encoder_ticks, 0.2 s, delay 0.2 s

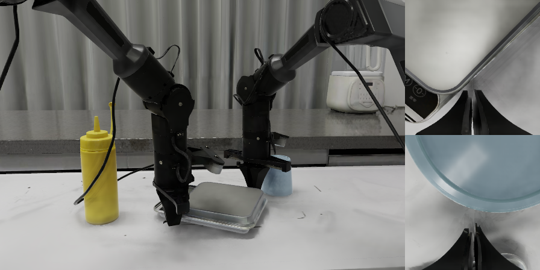R joints 25 121 -87 -2 60 72, 372 -123 23, -1 -1 -100, -70 -71 1, 0. L joints -47 106 -61 8 43 20, 249 53 22, 15 0 -99, -95 -27 -14, 0. Camera -285 19 291, 98 -4 -21, -4 -100 0
2335,3422,1053,2023,2736,2871,0,1517,3257,1352,2137,2533,2280,0

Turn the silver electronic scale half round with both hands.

2342,3424,1050,2021,2737,2877,0,1511,3265,1341,2130,2536,2275,0
